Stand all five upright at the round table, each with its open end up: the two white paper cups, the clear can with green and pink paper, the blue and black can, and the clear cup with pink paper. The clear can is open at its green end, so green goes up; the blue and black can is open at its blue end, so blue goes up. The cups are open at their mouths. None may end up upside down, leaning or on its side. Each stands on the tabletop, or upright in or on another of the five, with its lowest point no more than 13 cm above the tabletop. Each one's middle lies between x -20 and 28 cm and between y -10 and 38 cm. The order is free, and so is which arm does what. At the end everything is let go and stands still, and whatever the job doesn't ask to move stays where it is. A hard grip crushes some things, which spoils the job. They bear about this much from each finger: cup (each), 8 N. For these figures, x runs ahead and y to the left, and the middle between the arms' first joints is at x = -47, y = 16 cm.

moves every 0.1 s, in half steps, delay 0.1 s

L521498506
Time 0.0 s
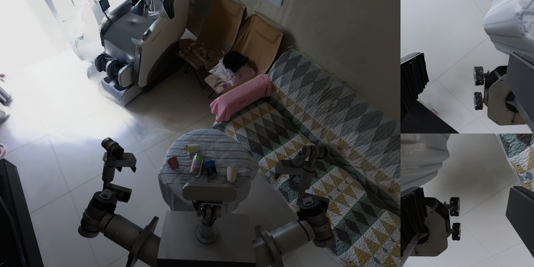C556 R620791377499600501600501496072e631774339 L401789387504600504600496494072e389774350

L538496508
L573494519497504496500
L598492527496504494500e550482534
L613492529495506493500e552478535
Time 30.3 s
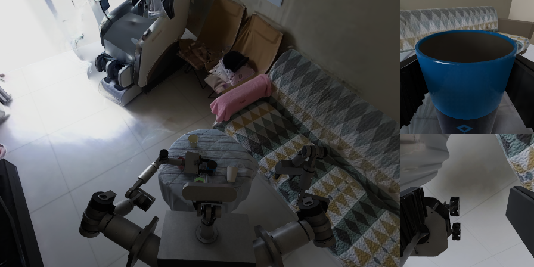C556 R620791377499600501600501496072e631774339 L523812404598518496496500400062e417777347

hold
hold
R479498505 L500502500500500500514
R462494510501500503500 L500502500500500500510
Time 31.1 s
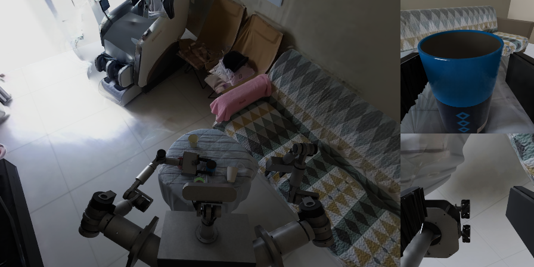C556 R603789382492600504599508493072e619774343 L518810403598518495495500400072e412779345

R383506529508506520500 L411416480
R381510528508506520500 L415408464
R386524528507506521500 L412428438
R389534525505506521500 L408448421
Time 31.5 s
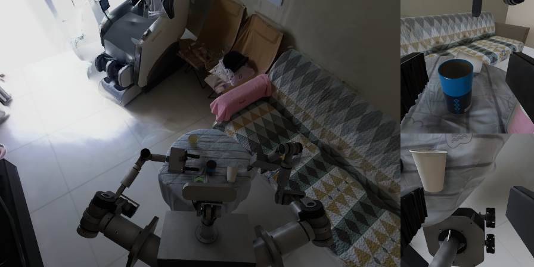C556 R579791389478597512597523489072e605776341 L500791398598518495495500400072e395782337

R412552519504504515500 L405484408
R434566516503504513500 L405508404
R461564507499502506500 L410540406
R477552502e504512475 L417556412e464500388
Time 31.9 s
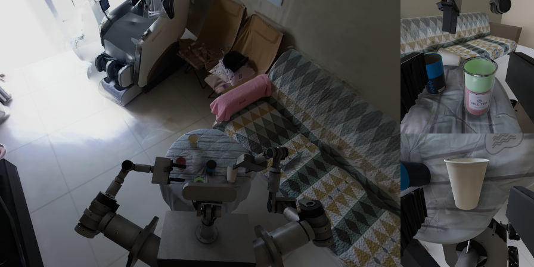C556 R562802394468593516593534487072e596780333 L480788379598518495495501400072e379784318

R490526502e509506491 L443558440e488500420
R500508500 L470552467
L488528487
L497508496
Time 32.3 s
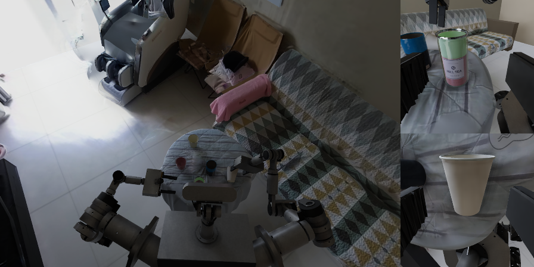C556 R560807394468594515593534487072e597782330 L470799368598519495495500400072e375783304

hold
hold
R495512502
R490524502
R482544504
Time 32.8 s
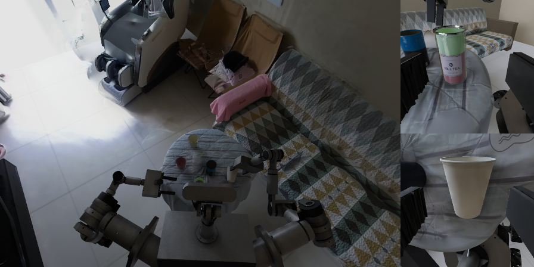C556 R559809395468593515593534487072e597782329 L469800367598519495495500400072e375783303

R479560507500502500500
R480558504
R483550503
R487538504
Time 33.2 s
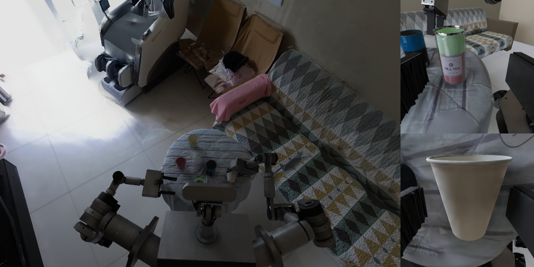C556 R555820396468593516593534486072e596784325 L469800367598519495495500400072e375783303

R490532502
R495516502
R498504499
hold
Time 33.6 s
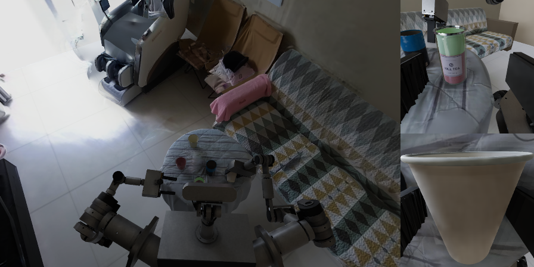C556 R554825397468594515593534486072e595784323 L469800367598519495495500400072e375783303

hold
R500500500500500500491
R500500500500500500491
hold
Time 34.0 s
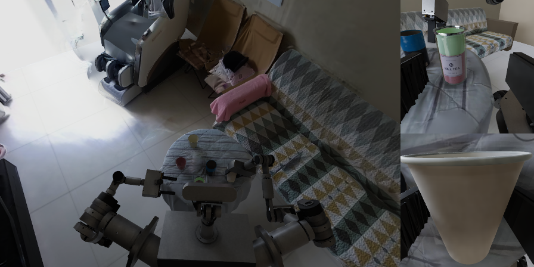C556 R554825397468594515593534486066e595784323 L469800367598519495495500400072e375783303

hold
R501480503
R500460504504498500500
R501450521533490505500
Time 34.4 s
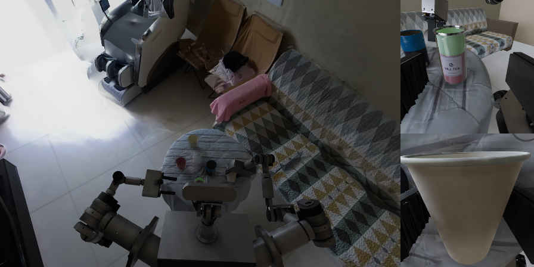C556 R554822397468594516593534486065e596784322 L469800367598519495495500400072e375783303

R500450531559484512500
R505470531567484509500
R504484533572486504500
R505494530569488501500
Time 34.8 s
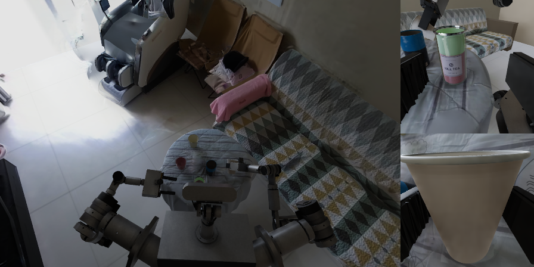C556 R553812405460579546591540510065e601788311 L469800367598519495495500400072e375783303

R507500526568490498500
R507502526564496496500
R504506522559498494500
R503504526558500491500
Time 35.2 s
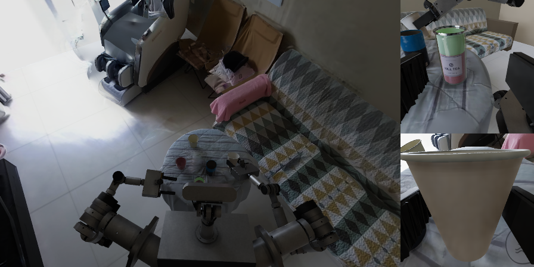C556 R554809414457541580590524536065e616789289 L469800367598519495495500400072e375783303

R505506527556504490500
R502506523542504492500
R499504520530502493500
R498500513515500496500
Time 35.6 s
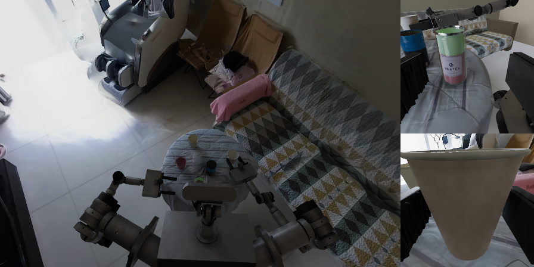C556 R555810418460514591592506540065e626788291 L469800367598519495495500400072e375783303

R498504504
hold
hold
hold
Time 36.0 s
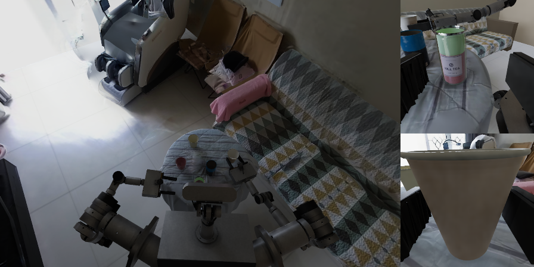C556 R554810420460508591592502540065e626788295 L469800367598519495495500400072e375783303

R500520500
R500540500
R500548500
R500544500
R500534500
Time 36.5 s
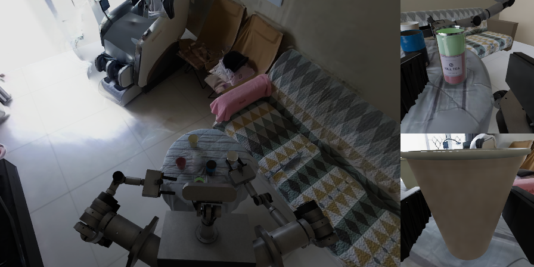C556 R554817420460508591592502540065e626788297 L469800367598519495495500400072e375783303

R498526499
R500514500
R500504500
hold
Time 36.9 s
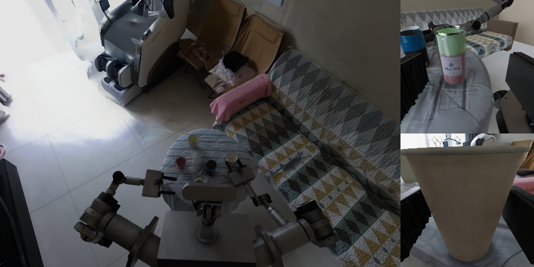C556 R554821420460507591592502540065e626788299 L469800367598519495495500400072e375783303

hold
R500500500500500500508
R500500500500500500508
R508496484
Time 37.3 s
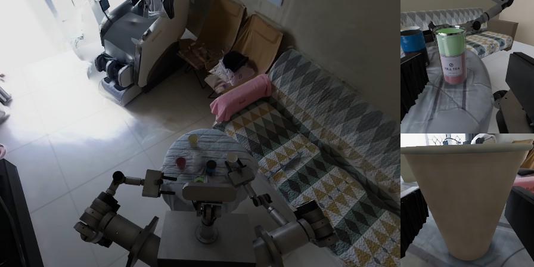C556 R554821420460508591592502540071e626788298 L469800367598519495495500400072e375783303

R515492465
R525474436
R531458415
R526452399
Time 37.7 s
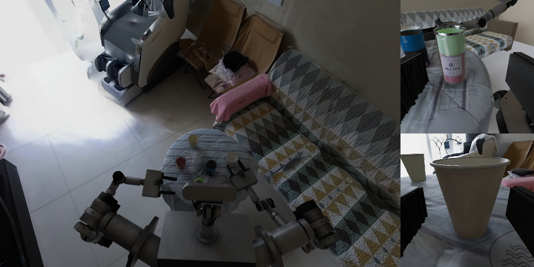C556 R557817410460508591592502540072e630786288 L469800367598519495495500400072e375783303

R515448389
R505454382
R500462379
R496468382
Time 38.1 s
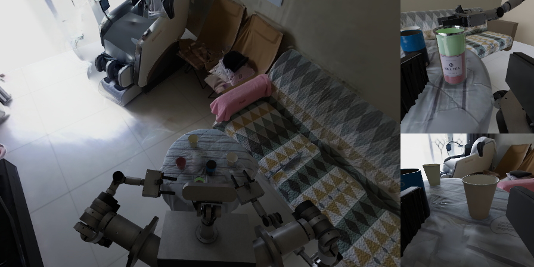C556 R560806387460508591592502540072e634779266 L469800367598519495495500400072e375783303

R495468384
R495476411
R497486438
R499492470
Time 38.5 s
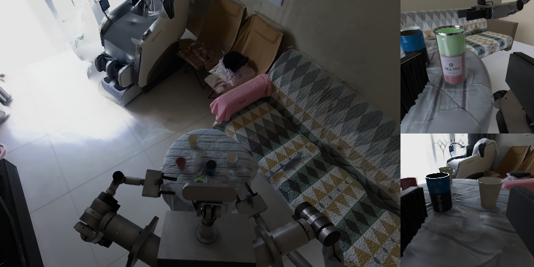C556 R559800367460508591592502540072e635768249 L469800367598519495495500400072e375783303

R499498493
hold
hold
hold
